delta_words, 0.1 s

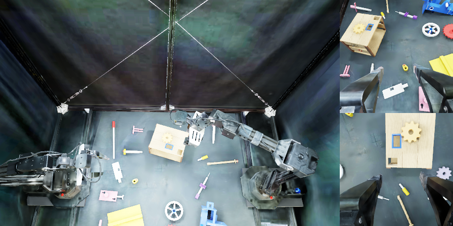R 106 996 389, -40 92 -1, 24 12 96, 58. L -226 968 250, 83 55 9, 5 9 -99, 46. Camera 1231, 3 89 45, 100 -3 0

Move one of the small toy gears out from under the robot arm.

R left 50 down 37 away 24 tipaway 3 cw 4 tipright 6 open 2 L right 0 close 1
